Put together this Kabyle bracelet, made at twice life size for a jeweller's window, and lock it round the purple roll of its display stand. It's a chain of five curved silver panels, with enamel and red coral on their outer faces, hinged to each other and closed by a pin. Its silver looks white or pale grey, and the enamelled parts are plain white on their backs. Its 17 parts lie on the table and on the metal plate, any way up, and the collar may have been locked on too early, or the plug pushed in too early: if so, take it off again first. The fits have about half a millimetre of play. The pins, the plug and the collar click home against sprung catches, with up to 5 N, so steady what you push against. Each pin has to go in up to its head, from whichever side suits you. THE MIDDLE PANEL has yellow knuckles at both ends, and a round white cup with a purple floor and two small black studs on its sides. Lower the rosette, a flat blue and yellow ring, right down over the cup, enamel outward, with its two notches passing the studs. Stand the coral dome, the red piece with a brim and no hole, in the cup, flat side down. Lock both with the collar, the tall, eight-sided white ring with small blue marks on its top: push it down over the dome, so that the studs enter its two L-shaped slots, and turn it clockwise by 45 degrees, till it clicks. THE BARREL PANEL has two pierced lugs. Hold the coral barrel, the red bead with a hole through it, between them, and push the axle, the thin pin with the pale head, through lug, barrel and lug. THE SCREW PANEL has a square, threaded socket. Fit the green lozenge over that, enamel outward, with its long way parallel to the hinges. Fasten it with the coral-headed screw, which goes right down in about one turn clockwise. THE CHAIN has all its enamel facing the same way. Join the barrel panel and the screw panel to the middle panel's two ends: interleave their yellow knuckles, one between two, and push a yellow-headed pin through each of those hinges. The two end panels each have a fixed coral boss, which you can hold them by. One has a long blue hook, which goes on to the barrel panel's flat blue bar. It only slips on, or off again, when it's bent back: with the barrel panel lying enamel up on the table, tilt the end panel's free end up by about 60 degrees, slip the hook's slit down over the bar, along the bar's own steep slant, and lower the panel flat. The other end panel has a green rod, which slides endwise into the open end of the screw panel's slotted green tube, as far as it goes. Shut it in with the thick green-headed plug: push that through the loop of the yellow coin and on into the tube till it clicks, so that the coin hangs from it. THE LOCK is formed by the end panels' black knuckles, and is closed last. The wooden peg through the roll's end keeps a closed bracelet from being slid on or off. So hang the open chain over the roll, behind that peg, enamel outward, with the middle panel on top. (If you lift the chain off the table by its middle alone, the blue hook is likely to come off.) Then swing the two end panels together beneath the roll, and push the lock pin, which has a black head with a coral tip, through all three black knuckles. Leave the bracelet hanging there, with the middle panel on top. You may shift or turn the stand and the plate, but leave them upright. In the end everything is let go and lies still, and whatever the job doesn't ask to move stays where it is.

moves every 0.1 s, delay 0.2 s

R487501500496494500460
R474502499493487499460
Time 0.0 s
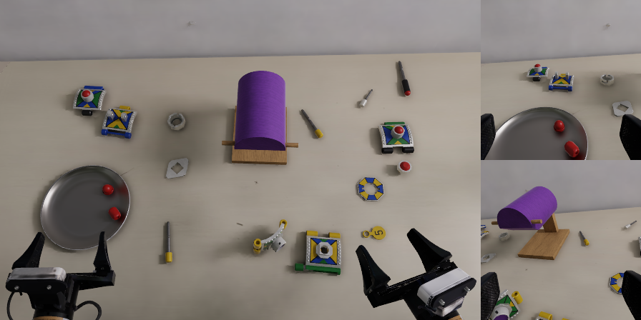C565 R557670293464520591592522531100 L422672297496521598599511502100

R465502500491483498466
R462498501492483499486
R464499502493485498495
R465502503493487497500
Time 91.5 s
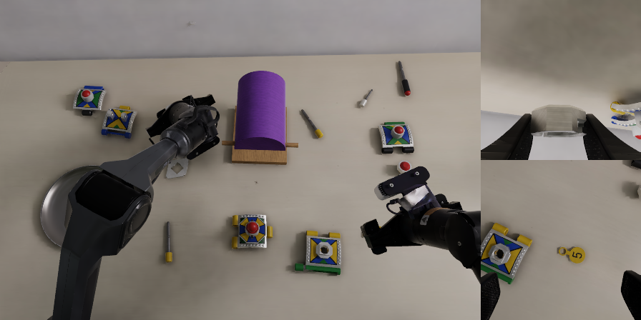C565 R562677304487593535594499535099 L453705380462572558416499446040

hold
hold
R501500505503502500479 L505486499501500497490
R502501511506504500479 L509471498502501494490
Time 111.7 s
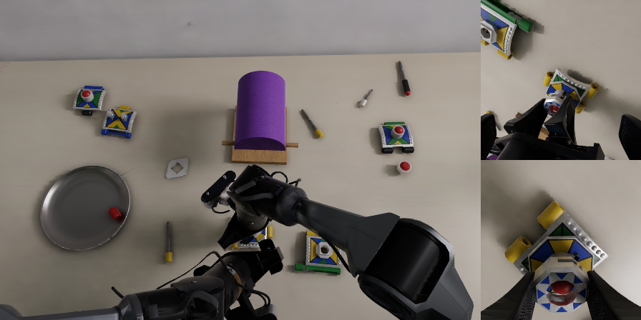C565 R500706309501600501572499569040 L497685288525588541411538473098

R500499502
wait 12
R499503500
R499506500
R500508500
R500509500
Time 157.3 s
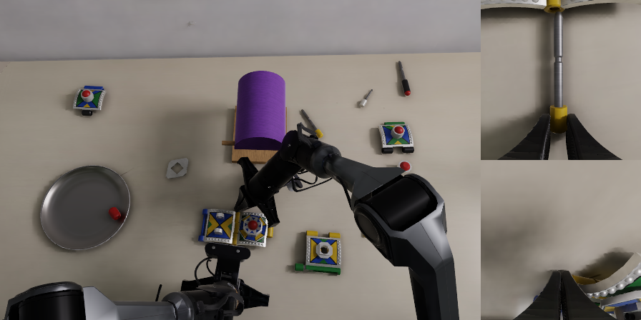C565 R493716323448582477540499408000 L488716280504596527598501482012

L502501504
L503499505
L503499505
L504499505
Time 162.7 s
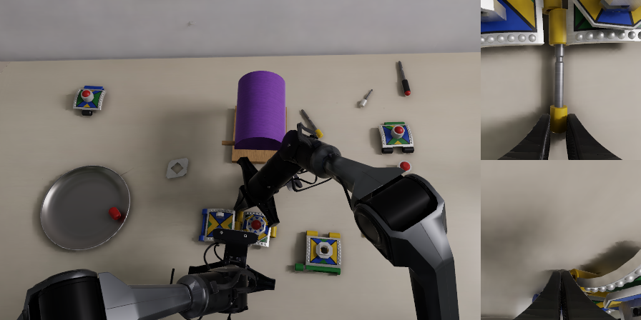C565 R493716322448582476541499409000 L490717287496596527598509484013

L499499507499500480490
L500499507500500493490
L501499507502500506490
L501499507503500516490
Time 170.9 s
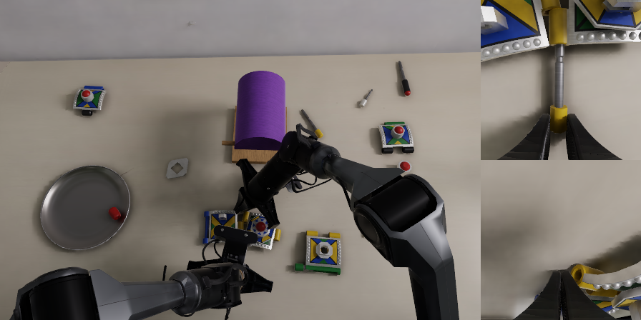C565 R493716321449582475542498409000 L490717287499597526597508475013

R501499507 L497502494499502494490
R501499506 L497502493499502496490
R500499506 L496501494
R500499505 L496501495
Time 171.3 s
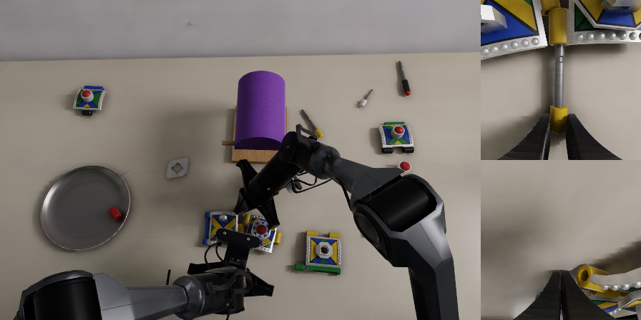C565 R493716321449582475542498409000 L490717286502597526596505474013

R500499504 L496501495
R500499503 L496501495
R500499502 L496501495
R500499502 L496501496
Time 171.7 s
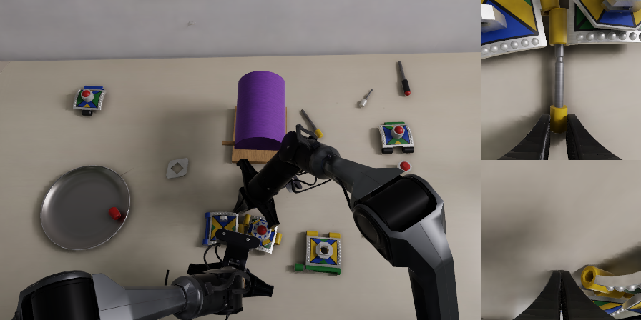C565 R493717322449582476541499409000 L490717286502597526596505473013

R500499502 L496501496
L497501497
L497501498
L497501500
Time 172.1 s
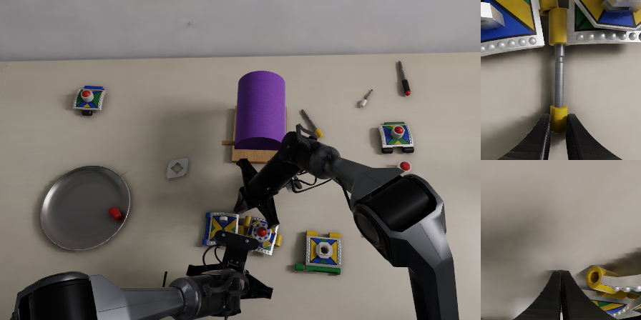C565 R493716322448582476541499409000 L490717285503597525596504472013

L498501500
L498501500
L498501500
hold
L500501501500503500490
L502501501500506500490
L501501499502505506490
L499501498503503512490
L500501497501501504490
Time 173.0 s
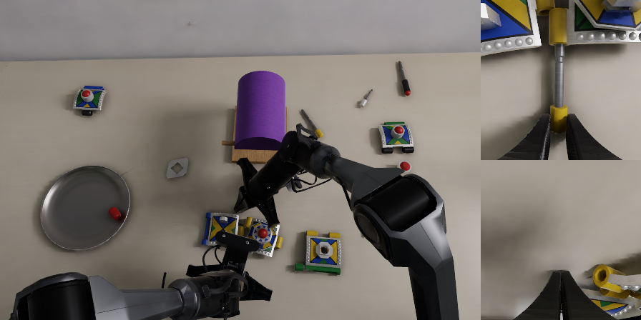C565 R493716322448582476541499409000 L490717284504597525595505468013

L500501497499499495490
L500501497497499487490
L501501497496499483490
L501501496498499493490
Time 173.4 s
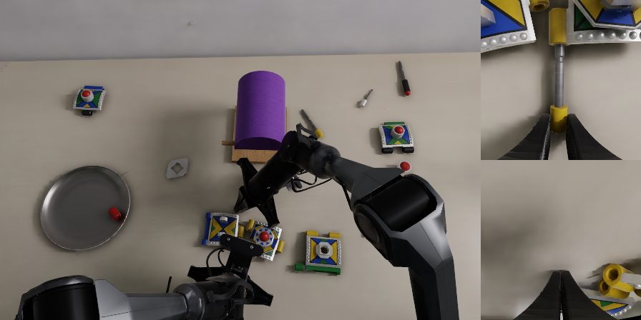C565 R493716322448582476541499409000 L490717283504596526594505466013

L500501496501499505490
L500501495503499513490
L499501496504498517490
L499501497501498507490
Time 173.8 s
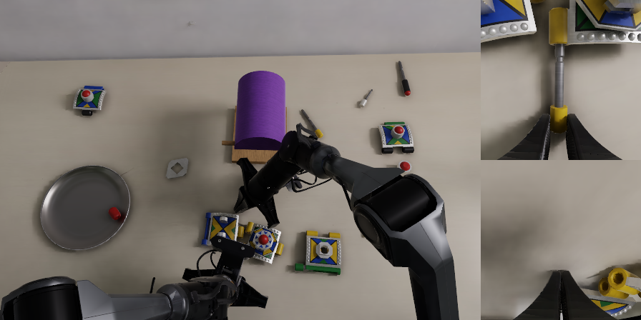C565 R493716322448582476541499409000 L489717281506597525594503466013

L499501497498499496490
L500502496498499493490
L500501496499499495490
L500501497
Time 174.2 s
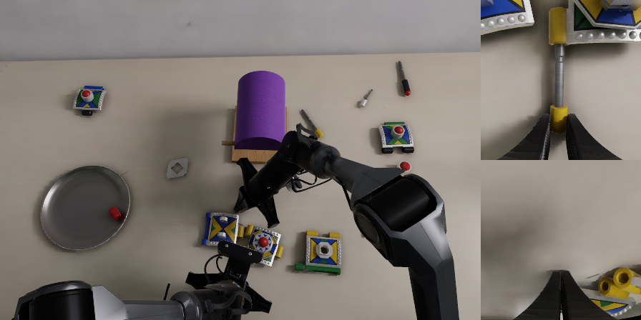C565 R493716322448582476541499409000 L489717280504596526594506466013

L500501498
L500501498
L500501498
L500501498
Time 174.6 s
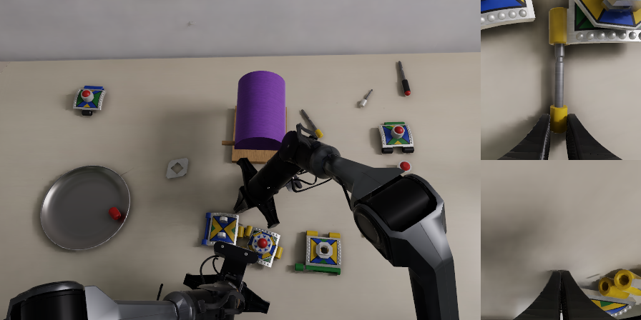C565 R493716322448582476541499409000 L489717280505596526594504467013

L500501499
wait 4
R501491504 L500500499
R502482508 L499499499
R509472499501499499540
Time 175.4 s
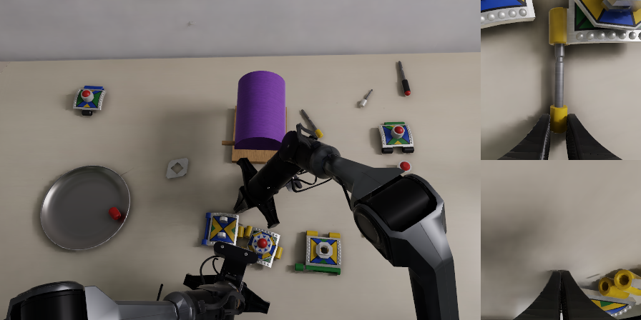C565 R493716323448582477541500409000 L489717280505596526594504467013

R516467488501497498540
R516474484500497498540
R521482475499497497530
R525485471500497496517
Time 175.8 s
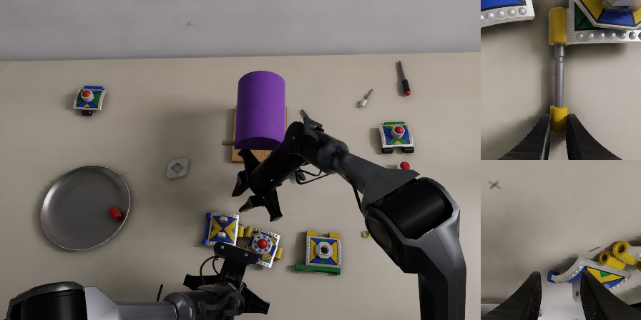C565 R495706322448582477541501409045 L489717279505596526594504467013

R528487467500497496506
R521493475500497496500
R519496478500497497500
R517498480501497497500
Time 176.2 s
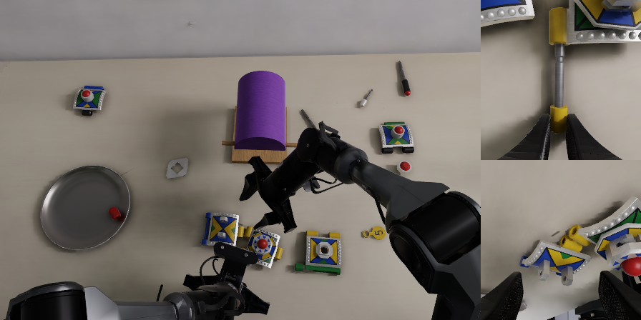C565 R501701314450584477543500410061 L489717279505596526594504467013

R517499480501497497500
R515500483501497497500
R513500486501497497500
R511501488501498498500
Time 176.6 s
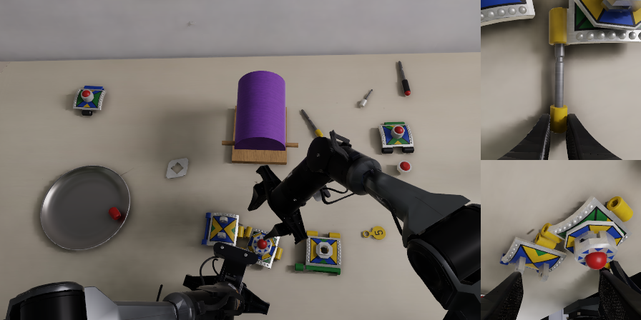C565 R505699308452584476544500410061 L489717279505597526594504467013

R510501489501498498500
R510501489
R509501490501498498500
R509502490501497498500
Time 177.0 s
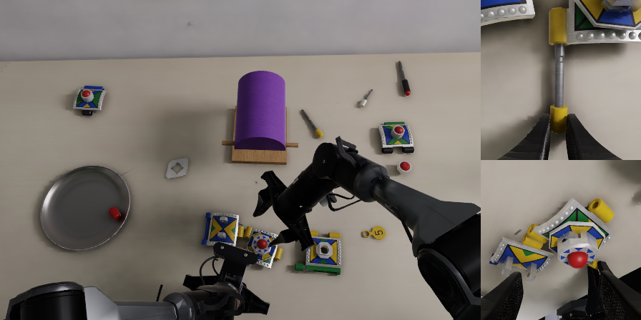C565 R507698306453585476544500410061 L489717279505597526594504467013

R508502492501498498500
R506503494
R505503496
R504504497
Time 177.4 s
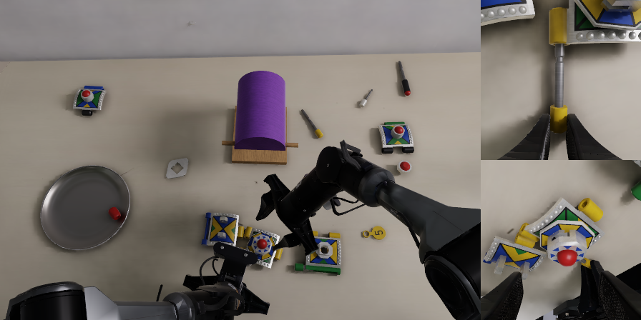C565 R509697304453585476545500411061 L489717279505597526594504467013

R504504496
R504504496
R503503497
R502501498
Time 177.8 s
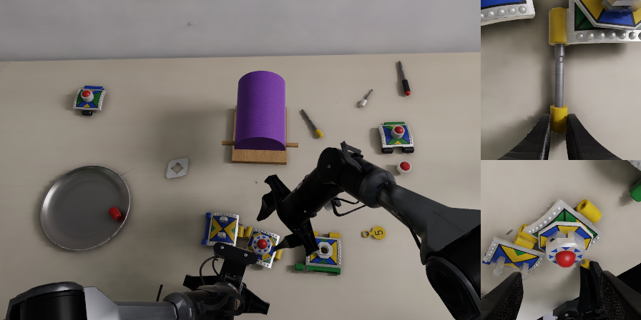C565 R509698304454586476545500411061 L489717279505597526594504467013

hold
hold
hold
hold
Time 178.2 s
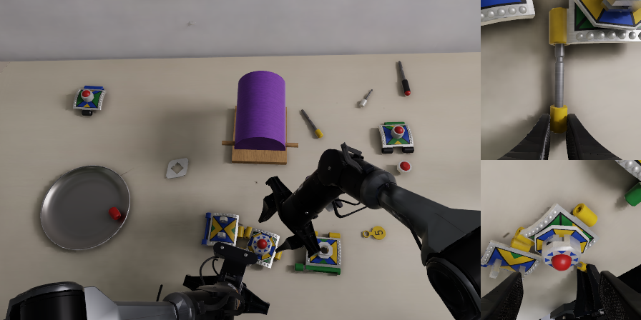C565 R510698303455586476546500411061 L489717279505597526594504467013

R496509498
R493516496
R492520495
R491520494
R491517495
R492514496499501500500
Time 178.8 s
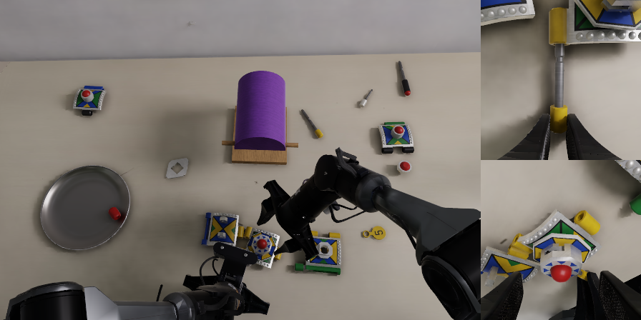C565 R509703302456587477547501412061 L489717279505597526594504467013

R494510497
R494509497
R494509496
R494510496
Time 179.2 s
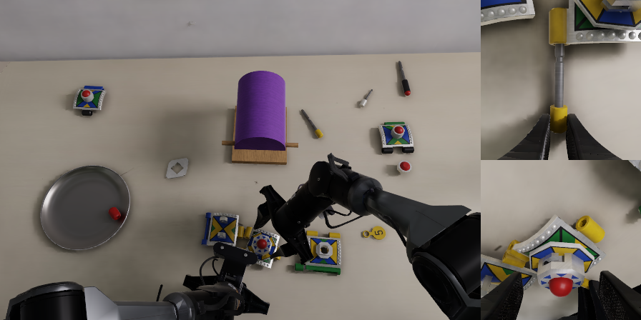C565 R507706302456587478547501412061 L489717279505597526594504467013

R494510496
R495508497
R496506497
R497504498
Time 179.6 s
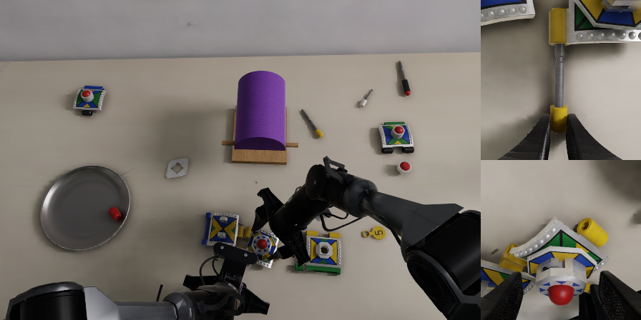C565 R506708301456587478547501412061 L489717279505597526594504467013

R498503498
R498503498498501500460
R498503498498501500460
R498502498499500500460
